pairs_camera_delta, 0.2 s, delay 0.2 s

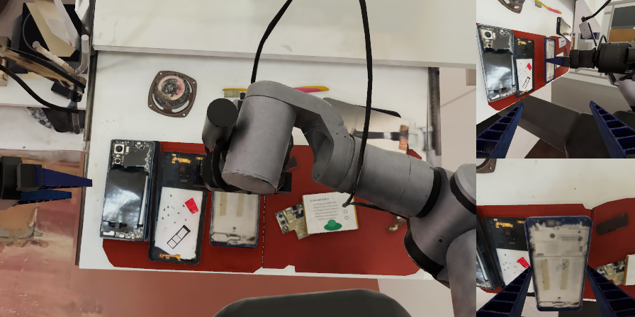R -2 48 1042, -12 20 97, 99 8 10, 77. L -222 40 898, 87 2 50, 49 -21 -84, 94. Camera 1080, 0 -20 -98

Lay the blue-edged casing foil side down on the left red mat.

R: position x=+1 y=+6 z=+19 rotation rx=+0.1 ry=+6.2 rz=-1.3 grip=-17 | L: rotation rx=+0.0 ry=+0.0 rz=+0.1 grip=+1
